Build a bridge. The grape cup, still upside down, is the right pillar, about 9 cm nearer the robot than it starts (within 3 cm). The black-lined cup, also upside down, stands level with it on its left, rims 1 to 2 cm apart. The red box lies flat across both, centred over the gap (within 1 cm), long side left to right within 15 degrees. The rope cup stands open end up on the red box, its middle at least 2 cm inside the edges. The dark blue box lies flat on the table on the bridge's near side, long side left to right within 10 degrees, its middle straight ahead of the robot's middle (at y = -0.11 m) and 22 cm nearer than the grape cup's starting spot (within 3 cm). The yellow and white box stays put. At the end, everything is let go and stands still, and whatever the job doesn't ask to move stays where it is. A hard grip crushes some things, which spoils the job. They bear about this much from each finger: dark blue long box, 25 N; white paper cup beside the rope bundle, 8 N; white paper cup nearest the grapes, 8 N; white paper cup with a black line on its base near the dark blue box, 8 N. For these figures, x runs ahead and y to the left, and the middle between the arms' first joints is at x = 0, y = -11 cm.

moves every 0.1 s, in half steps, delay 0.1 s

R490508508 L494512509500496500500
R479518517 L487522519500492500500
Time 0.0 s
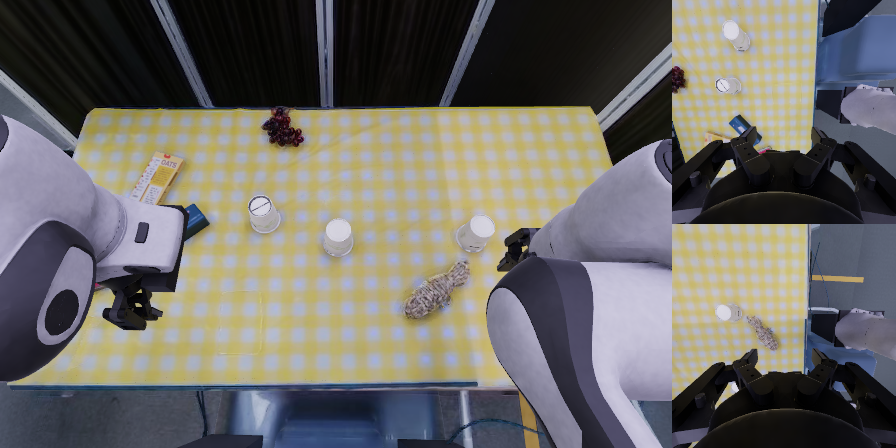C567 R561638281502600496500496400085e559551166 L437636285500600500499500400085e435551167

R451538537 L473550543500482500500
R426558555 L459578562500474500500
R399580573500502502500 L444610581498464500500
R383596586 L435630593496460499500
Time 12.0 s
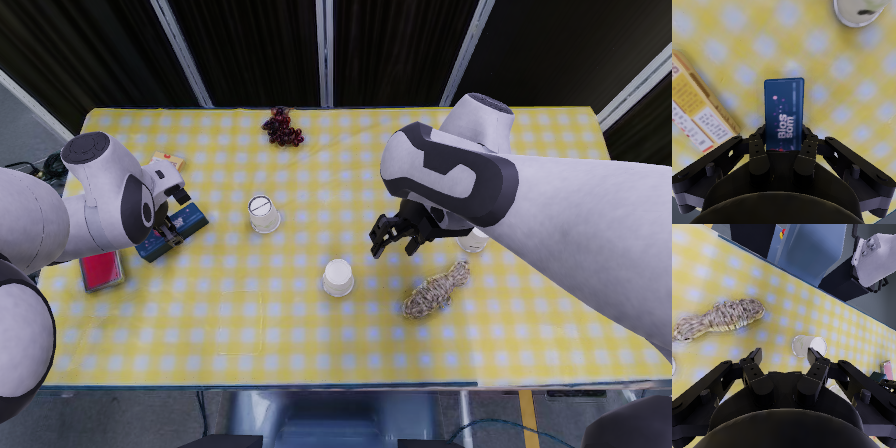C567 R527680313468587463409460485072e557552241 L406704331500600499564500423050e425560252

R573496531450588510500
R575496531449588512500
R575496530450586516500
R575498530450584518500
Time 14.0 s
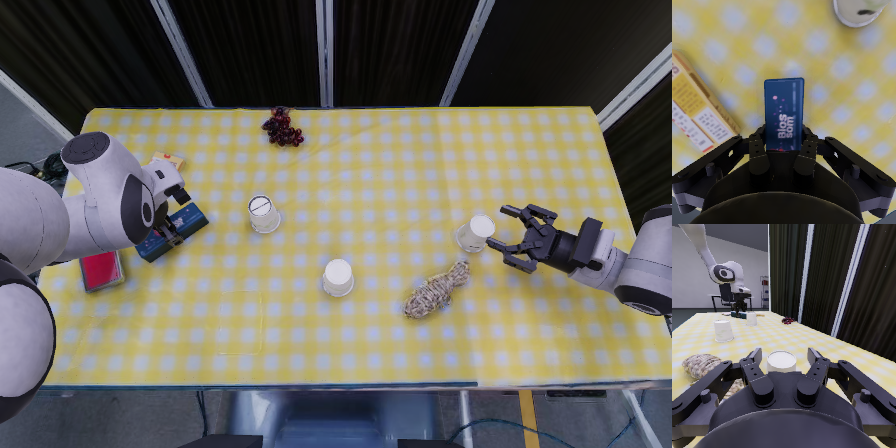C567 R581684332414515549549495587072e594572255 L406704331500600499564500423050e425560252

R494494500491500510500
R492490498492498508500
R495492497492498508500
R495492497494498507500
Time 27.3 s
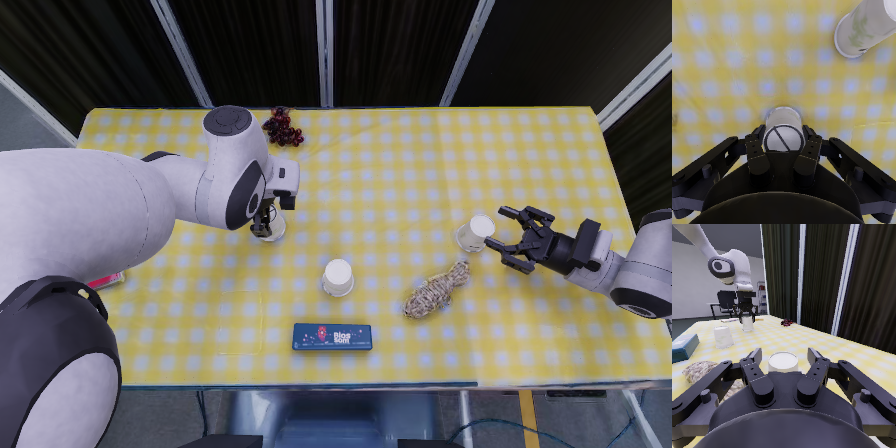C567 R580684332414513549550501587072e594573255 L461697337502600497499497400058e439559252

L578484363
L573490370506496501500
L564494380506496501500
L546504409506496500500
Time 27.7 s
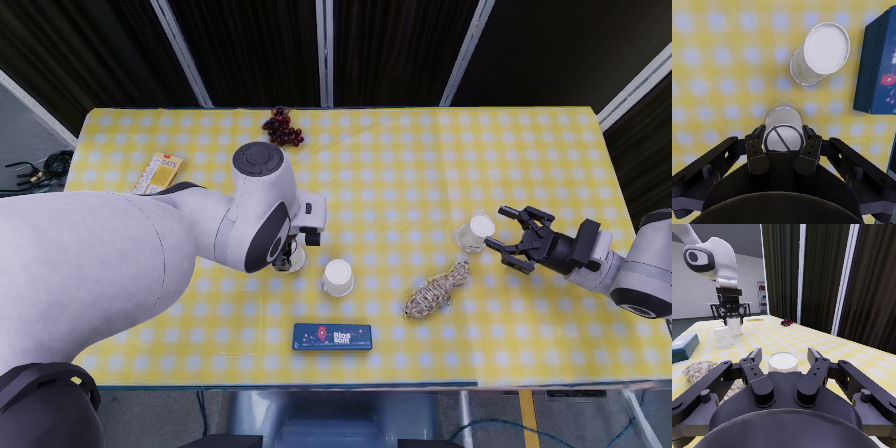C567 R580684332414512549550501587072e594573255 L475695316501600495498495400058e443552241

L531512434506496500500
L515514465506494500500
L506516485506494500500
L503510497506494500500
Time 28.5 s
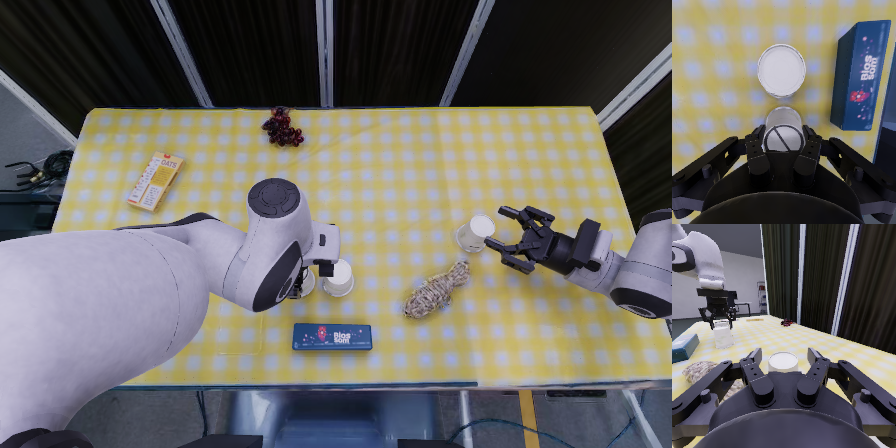C567 R580684332414512549550501587072e594573255 L479697305501600496498496400058e445550236

L503504503504496501500
L504504501
L501504502
L499504504
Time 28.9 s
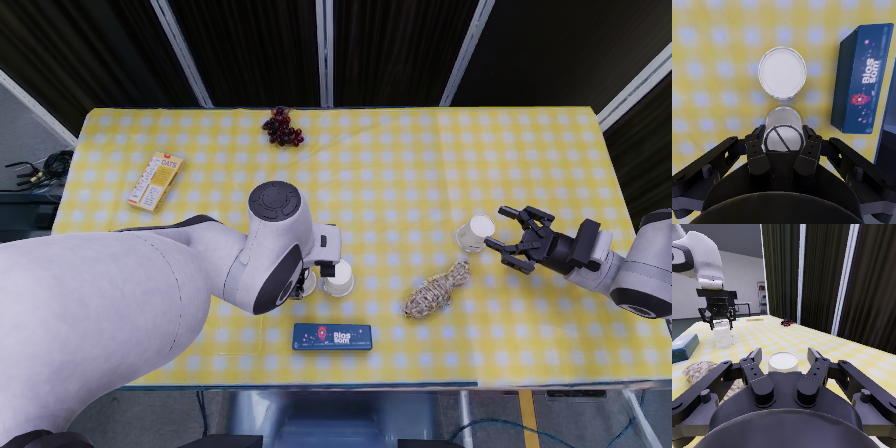C567 R580684332414512549550501587072e594573255 L480697305502600497500497400058e445550236

L497504503
L495504503
L498504501
hold
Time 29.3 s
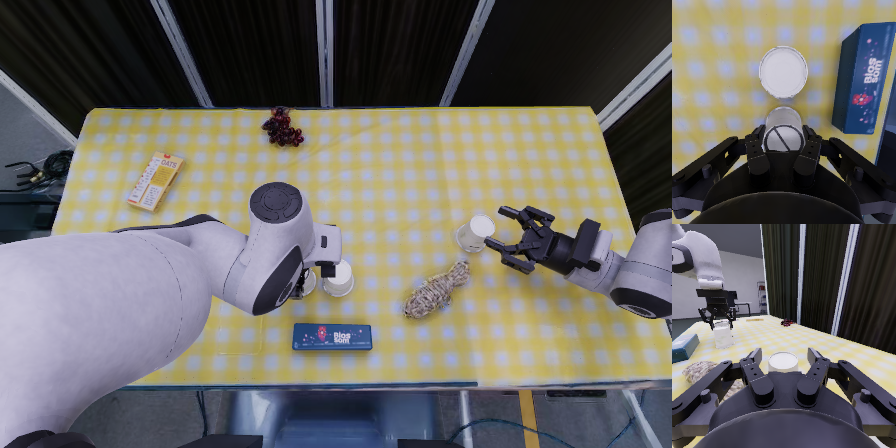C567 R580684332414512549550501587072e594573255 L480697305501600498500498400058e445550236

hold
hold
hold
hold
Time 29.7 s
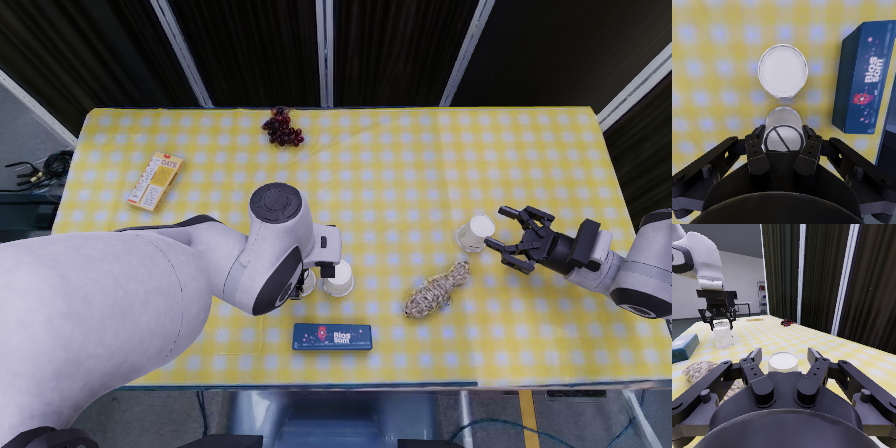C567 R580684332414512549550501587072e594573255 L480698305501600497500497400058e445550236

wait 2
L501502502
L501506502
L501506502500500500514
L501504502500500500514
L500492502500500500511
L499480504
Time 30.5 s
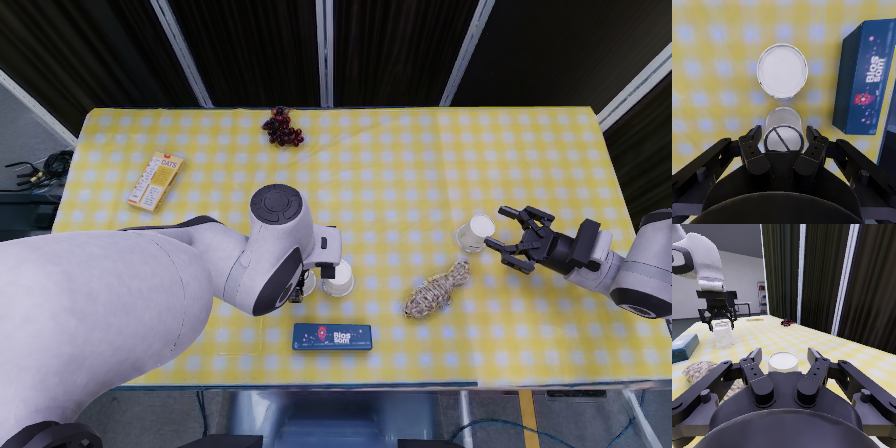C567 R580684332414512549550501587072e594573255 L480699305501600497500497400071e445551237

L495452503500498500500
L491426502500494500500
L461408500501478502500
L432402499501464504500
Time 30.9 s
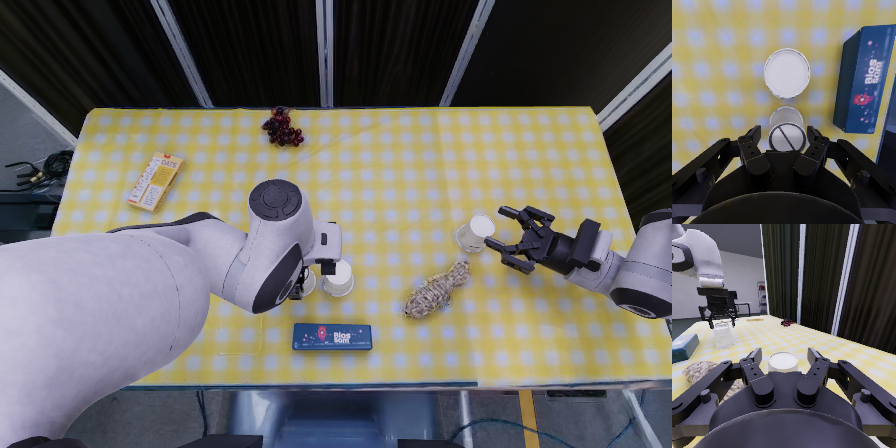C567 R580684332414512549550501587072e594573255 L480695306501600499501499400072e444549234

L385420497502444507500
L349444492502428509500
L326468486502420509500
L316484486501416511500
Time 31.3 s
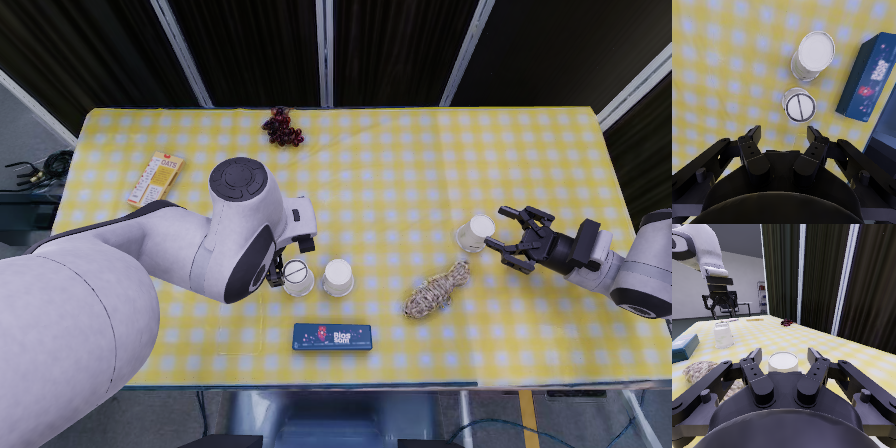C567 R580684332414512549550501587072e594573255 L465685310499600502528502404072e441546225

L316490486501416511513
L321492489503416511513
L331490492504418509510
L339490494504420509500
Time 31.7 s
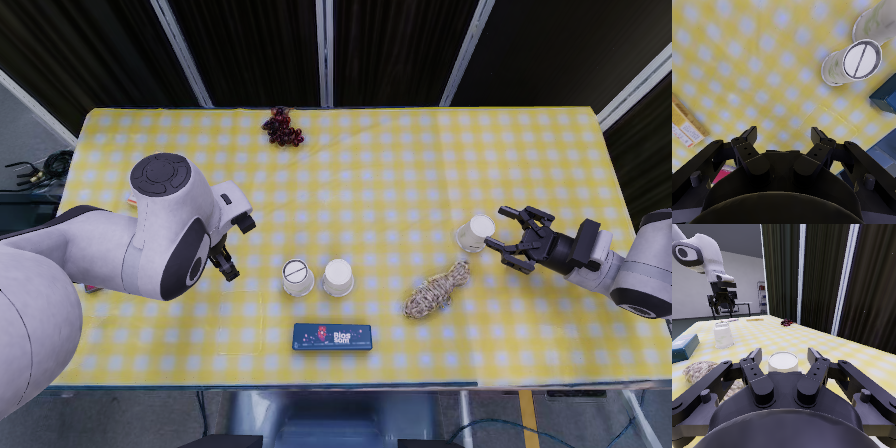C567 R580684332414513549550501587072e594573255 L440684311493600502562506421084e436545223

L339490498504420509500
L336492503506418510500
L333498509506418510500
L330506512504416509500
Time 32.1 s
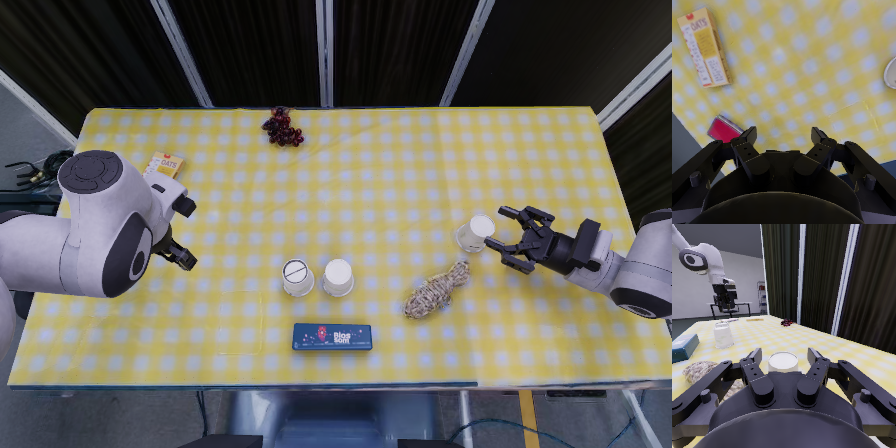C567 R580684332414513549550501587072e594573255 L412683311487599501590512458085e431545223

L335532514504416509500
L341552515502416509500
L355574517502420509500
L366588522502424509500
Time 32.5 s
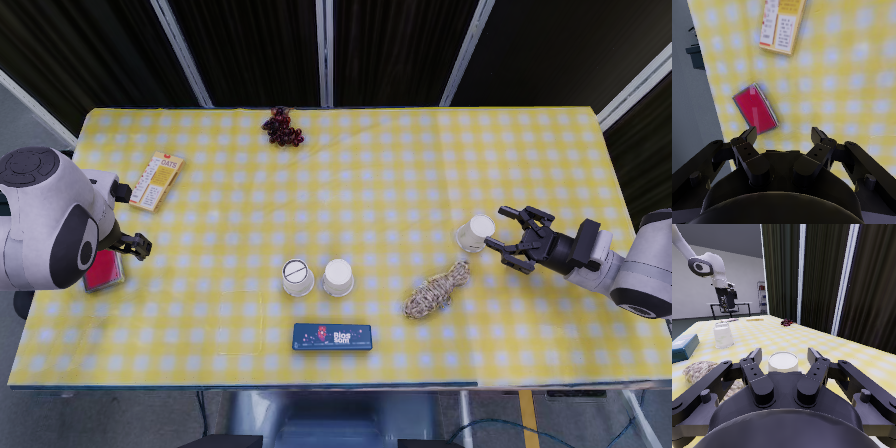C567 R580684332414513549550501587072e594573255 L390685311483599498598517495085e426547228

L398578521502440507500
L422564521500454506500
L454538519501472502500
L477518517501484502500
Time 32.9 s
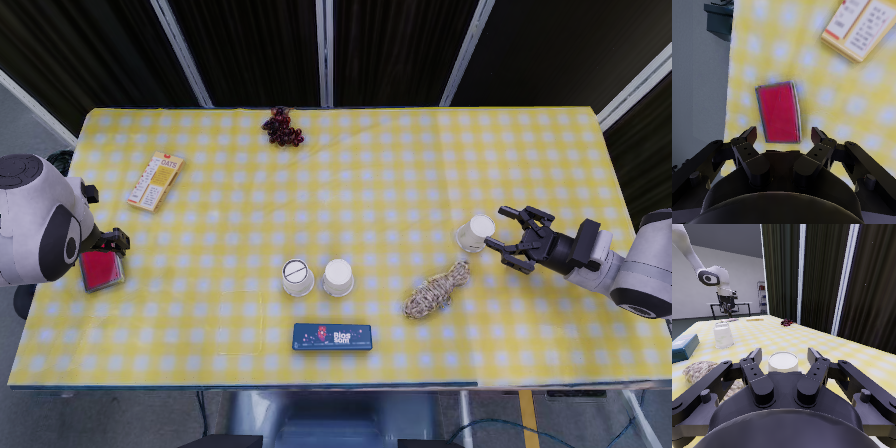C567 R580684332414513549550501587072e594573255 L372697312481598493593521529085e420554242

L489504512502492500500
L494496509
L497494505
L497496503
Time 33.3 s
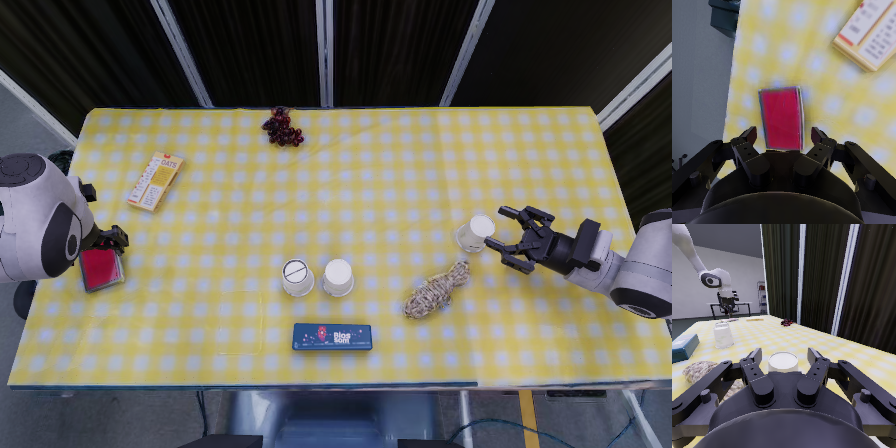C567 R580684332414513549550501587072e594573255 L370699314480598493592521533085e419556245

L498496501
hold
hold
hold
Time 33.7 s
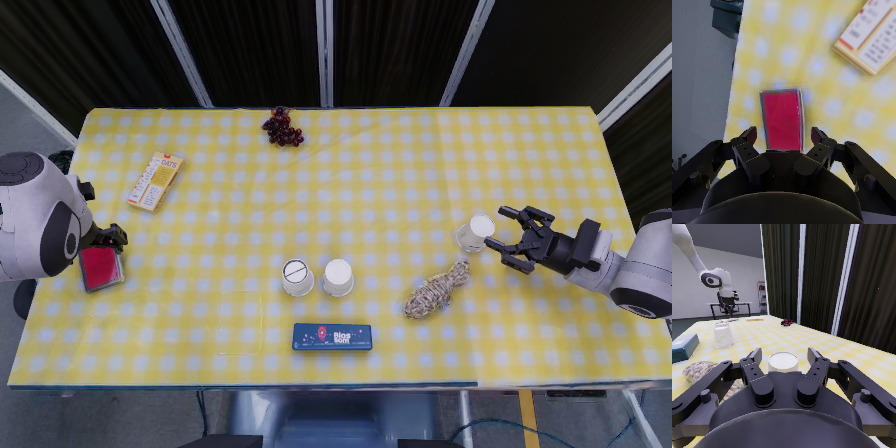C567 R580684332414513549550501587072e594573255 L370698314480598493592521533085e419556245

hold
hold
hold
hold
